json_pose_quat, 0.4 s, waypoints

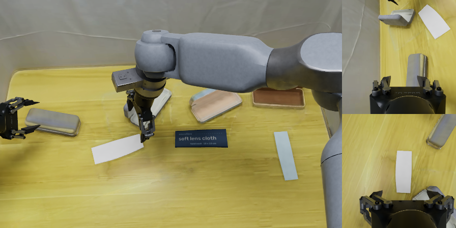R 542 -62 107, -1 26 -97, 100 2 -1, 102. L 664 181 124, 39 -59 -70, -70 30 -64, 64. Camera 90 0 1012, 44 -16 -88, -35 -94 0
{"right": {"position": [0.542, -0.062, 0.107], "rotation": [0.097, -0.693, -0.709, -0.090], "gripper": 0.102}, "left": {"position": [0.664, 0.181, 0.124], "rotation": [0.027, -0.448, 0.807, -0.383], "gripper": 0.064}}

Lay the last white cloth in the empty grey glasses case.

{"right": {"position": [0.543, -0.058, 0.079], "rotation": [0.094, -0.693, -0.709, -0.091], "gripper": 0.079}}
